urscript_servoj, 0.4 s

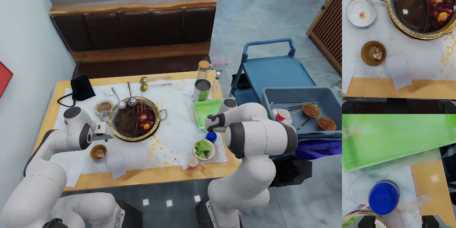R joints -9 6 0 -149 -2 157 50, 441 -399 177, 3 -2 -100, -21 -98 1, 46. L joints 0 -38 0 -159 -1 121 44, 327 329 356, 0 -2 -100, 2 -100 2, 78. Camera -124 -48 1258, 54 -3 -84, -8 -100 -2
servoj([-0.1512, 0.1101, -0.0007, -2.6020, -0.0342, 2.7439, 0.8714]) # right
rq_move(106) # right
servoj([-0.0015, -0.6708, 0.0029, -2.7837, -0.0159, 2.1114, 0.7719]) # left
rq_move(0) # left

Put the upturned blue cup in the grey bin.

servoj([-0.0957, 0.2214, 0.0194, -2.6013, -0.0393, 2.8362, 0.9582]) # right
rq_move(104) # right
